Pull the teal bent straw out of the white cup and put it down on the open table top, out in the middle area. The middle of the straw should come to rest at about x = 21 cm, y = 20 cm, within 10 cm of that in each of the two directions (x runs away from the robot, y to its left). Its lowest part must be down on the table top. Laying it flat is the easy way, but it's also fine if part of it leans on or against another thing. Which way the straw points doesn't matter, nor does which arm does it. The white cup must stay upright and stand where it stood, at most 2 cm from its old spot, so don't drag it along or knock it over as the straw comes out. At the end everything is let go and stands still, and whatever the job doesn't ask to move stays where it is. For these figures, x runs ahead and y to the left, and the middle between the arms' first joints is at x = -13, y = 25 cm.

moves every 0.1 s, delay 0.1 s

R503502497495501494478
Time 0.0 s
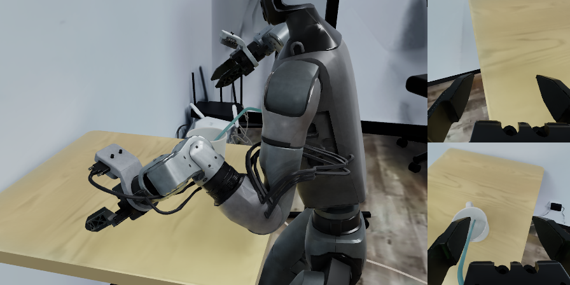C522 R498577540420559488489506599082e561572528 L451604429435564541551497586082e516594415

R505504494491501487478
R507506492487501483488
R507508490485502482500
R508509489485502482500
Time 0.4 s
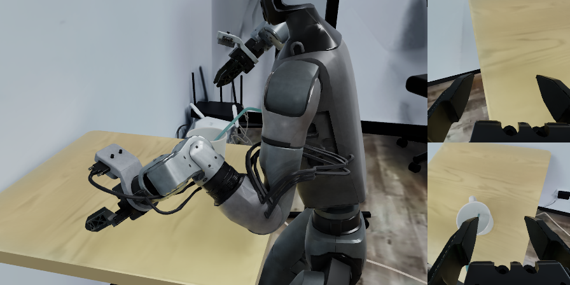C522 R500578540430569485493515599060e560566532 L451604429435564541551497586082e516594415

R507505483483500483500
R505504484483501484500
R507507487484502483500
R507507487484502483500
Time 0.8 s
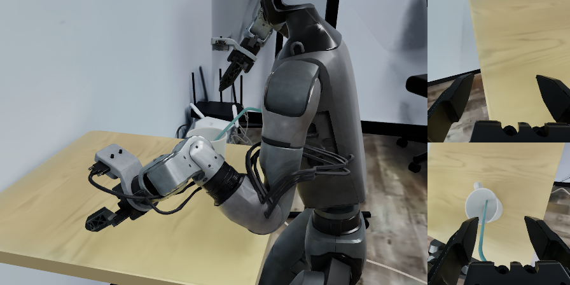C522 R503581536447580474500531595060e560552536 L451604429435564541551497586082e516594415

R507508489484502483500
R508509490485502482500
R509510490485503482500
R510511490485503481500e482480501
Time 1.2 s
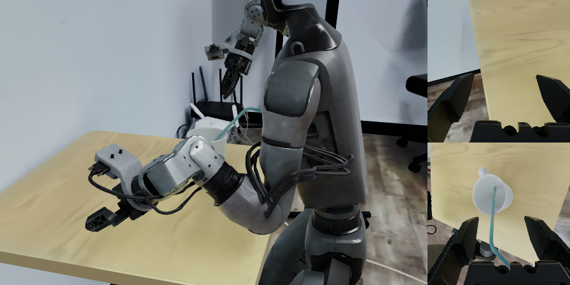C522 R505584533463584461510545589060e555545537 L451604429435564541551497586082e516594415

R511512490485503480500e480487501
R512513492486504481500
R514515495488504481500
R513513497491504484500
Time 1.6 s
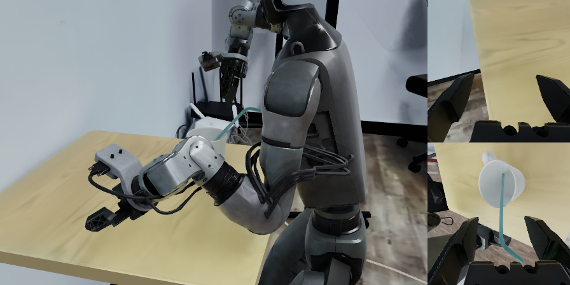C522 R506586529479583448520556580060e548540538 L451604429435564542551497586082e516594415

R509509499495503490500
R507507499495503492500
R503504498494502493500
R502504498494502492500
